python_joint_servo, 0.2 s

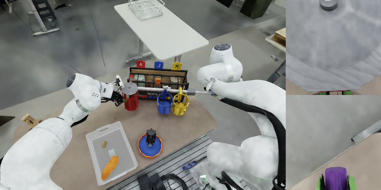R joints -42 -28 18 -142 -7 113 100, 343 -606 179, -14 -23 -96, -85 52 0, 24. L joints -24 22 -12 -95 -39 132 82, 555 -93 170, -2 -63 -78, -100 3 0, 17. Camera 21 49 943, 53 -27 -80, -45 -89 0
right.servo_j([-0.725, -0.494, 0.322, -2.474, -0.118, 1.973, 1.746])
right.gripper.move(0.024)
left.servo_j([-0.425, 0.388, -0.203, -1.655, -0.688, 2.307, 1.424])
left.gripper.move(0.017)

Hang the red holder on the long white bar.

right.servo_j([-0.717, -0.487, 0.332, -2.465, -0.107, 1.964, 1.758])
right.gripper.move(0.000)
left.gripper.move(0.000)
